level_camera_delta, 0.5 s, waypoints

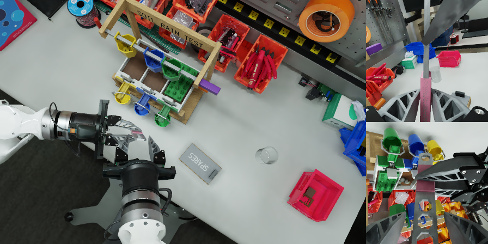R -98 595 66, -14 62 77, -96 -28 5, 44. L -115 665 90, 97 22 -9, -14 24 -96, 10. Camera 921, 0 98 18, 100 0 0

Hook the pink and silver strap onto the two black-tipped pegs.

R517461453503509469501 L493502513499495498490
